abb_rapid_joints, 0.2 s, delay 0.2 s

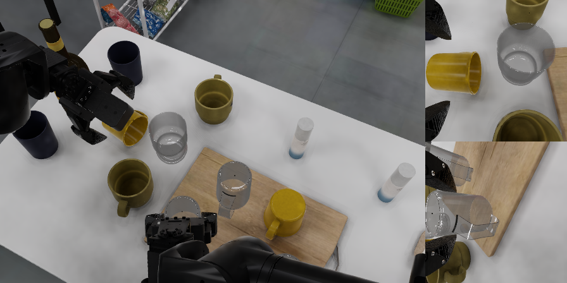R joints -80 -5 111 -95 59 -7 61, 414 169 69, 50 29 -82, -49 87 0, 66. L joints -55 64 -69 -82 -9 9 -52, 546 400 58, 33 -12 -94, -93 12 -35, 92. Camera 183 -15 837, 45 24 -86, 47 -88 0
T_ROB_R: MoveAbsJ [-80.1,-4.8,110.6,-94.5,59.0,-6.8,60.8], vmax, fine, tool0;
T_ROB_R: g_MoveTo 66.2;
T_ROB_L: MoveAbsJ [-54.5,64.1,-68.6,-82.3,-8.8,8.7,-51.9], vmax, fine, tool0;
T_ROB_L: g_MoveTo 92.4;

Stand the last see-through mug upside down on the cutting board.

T_ROB_R: MoveAbsJ [-78.6,-5.6,108.8,-94.6,59.9,-8.5,61.6], vmax, fine, tool0;
T_ROB_R: g_MoveTo 81.0;
T_ROB_L: MoveAbsJ [-53.9,59.0,-69.9,-75.1,-10.4,6.8,-49.6], vmax, fine, tool0;
T_ROB_L: g_MoveTo 52.8;
